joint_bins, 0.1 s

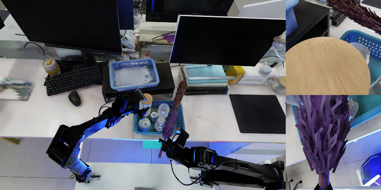R joints 78 53 45 -43 27 96, 138 -79 141, 54 42 -73, -29 -71 -64, 4. L joints -31 91 51 14 22 11, 356 12 132, 50 -75 -44, -83 -56 2, 66. Camera -88 29 953, 52 0 -85, 2 -100 2

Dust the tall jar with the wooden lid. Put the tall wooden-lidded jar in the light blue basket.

124 135 134 128 126 126 0 127 126 138 116 129 128 71
